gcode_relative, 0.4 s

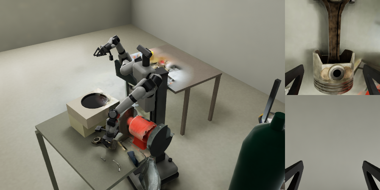R 334 -267 450, 93 7 -37, 7 93 35, 89. L 489 304 64, -3 -23 -97, -80 -58 16, 89. Base. Camera 914 1509 1316, -41 -72 -56, -87 49 0

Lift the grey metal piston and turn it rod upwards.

T1 G91 G1 X0.0 Y0.0 Z0.0 A0.0 B0.0 C0.0 S89.2
T2 G91 G1 X0.6 Y-6.9 Z-18.5 A-0.2 B-0.2 C-0.6 S89.7
